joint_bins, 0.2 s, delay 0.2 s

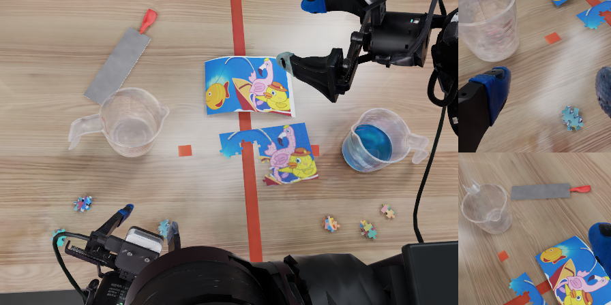R joints 30 23 -18 94 58 33 -55, 349 0 279, 32 81 -48, 88 -44 -16, 92. L joints 44 -16 -8 92 6 -20 -33, 155 170 118, 88 -34 -35, -38 -92 -7, 55. Camera 2 199 853, 31 -18 -93, -6 -98 17

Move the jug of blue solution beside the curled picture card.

123 151 124 131 136 135 133 255 131 129 127 144 125 125 160 150
